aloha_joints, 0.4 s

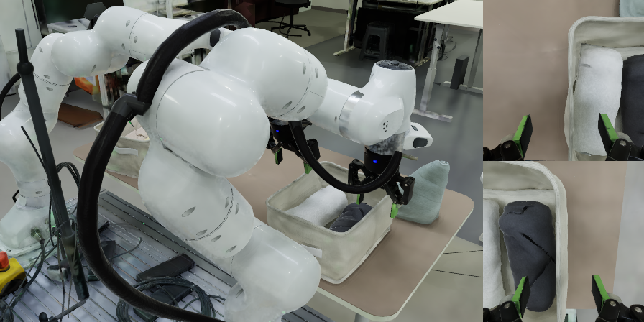R joints -5 -37 -5 -155 -3 124 -9, 366 -475 143, 13 1 -99, 2 -100 0, 76. L joints -52 33 -20 -72 30 108 -79, 367 -246 169, 33 1 -94, 4 -100 0, 81. Camera -498 -811 732, 67 57 -47, 65 -76 0
[-0.905, 0.573, -0.343, -1.264, 0.527, 1.888, -1.383, 0.93, -0.091, -0.641, -0.095, -2.699, -0.047, 2.168, -0.156, 0.88]

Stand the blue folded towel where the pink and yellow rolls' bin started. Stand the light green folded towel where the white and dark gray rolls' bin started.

[-0.697, 0.282, -0.362, -1.657, 0.383, 2.056, -1.134, 1.00, -0.078, -0.633, -0.099, -2.590, -0.048, 2.063, -0.214, 1.00]
